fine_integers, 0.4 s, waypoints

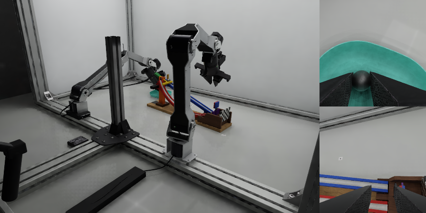R 376 -218 207, 60 15 -79, -2 -98 -21, 27. L 586 224 20, 32 -49 -81, -86 -50 -3, 22. Camera -594 -693 500, 72 59 -36, 63 -78 0
37599,-21751,20744,-28014,1270,-9224,2660,58644,22418,1973,23775,-13808,7911,2160

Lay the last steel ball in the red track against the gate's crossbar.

37598,-21757,20734,-28017,1273,-9242,2632,55658,19713,15602,23252,-16730,7982,855
